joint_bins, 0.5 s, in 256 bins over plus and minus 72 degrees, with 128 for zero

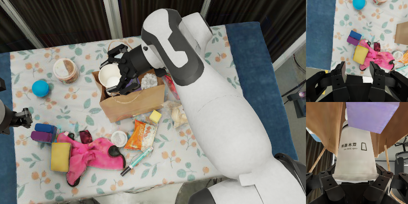R joints 20 16 -7 -113 67 105 9, 518 75 282, -23 84 -48, -97 -26 1, 67. L joints 7 -30 3 -145 2 115 -51, 377 318 323, 0 0 -100, 26 -97 0, 48. Camera 203 -45 1143, 26 -1 -96, -6 -100 0

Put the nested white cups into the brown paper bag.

128 130 128 127 129 129 126 201 128 128 128 128 128 128 128 145
